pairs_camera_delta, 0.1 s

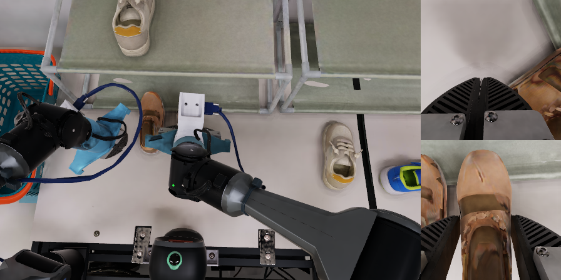R -45 -18 658, -8 -27 96, 99 6 10, 53. L -212 11 679, 9 13 99, 62 -79 5, 0. Camera 846, 0 -29 -96

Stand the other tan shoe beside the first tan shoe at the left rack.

R: position x=-2 y=-13 z=+28 rotation rx=+0.6 ry=+0.2 rz=+0.8 grip=-40 | L: position x=+6 y=-37 z=+20 rotation rx=+2.0 ry=+1.4 rz=-6.2
